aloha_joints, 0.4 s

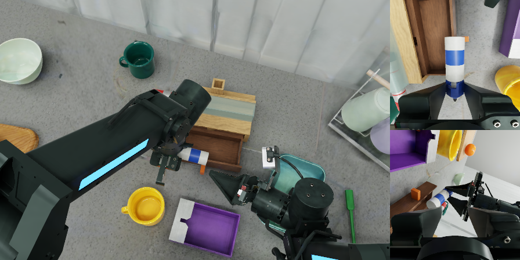R joints 14 129 48 60 -54 48, 387 -6 137, 31 93 -22, -27 31 91, 47. L joints -22 132 95 -45 -7 -110, 436 105 90, 13 7 -99, -99 2 -13, 30. Camera 210 0 780, 38 9 -92, 24 -97 0
[-0.379, 2.296, 1.662, -0.782, -0.125, -1.918, 0.35, 0.246, 2.248, 0.842, 1.040, -0.951, 0.840, 0.55]

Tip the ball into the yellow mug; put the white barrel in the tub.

[-0.350, 2.008, 1.226, -0.443, -0.221, -1.721, 0.00, 0.294, 2.322, 0.911, 1.103, -1.027, 0.694, 0.55]
